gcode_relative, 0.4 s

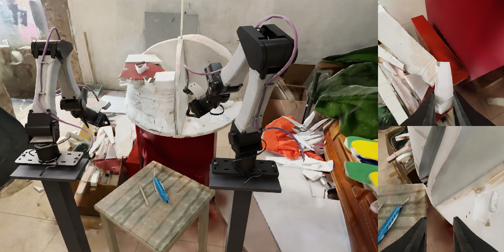R 264 -129 666, 43 59 -68, 83 -56 4, 26. L 434 296 499, 60 -39 -70, -51 -86 4, 17. Camera -647 -187 1158, 85 6 -52, 7 -100 0

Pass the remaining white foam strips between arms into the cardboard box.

T1 G91 G1 X16.4 Y-11.6 Z-7.7 A-2.0 B0.9 C-4.4 S26.3
T2 G91 G1 X35.2 Y16.8 Z-27.8 A0.4 B0.1 C7.6 S0.0
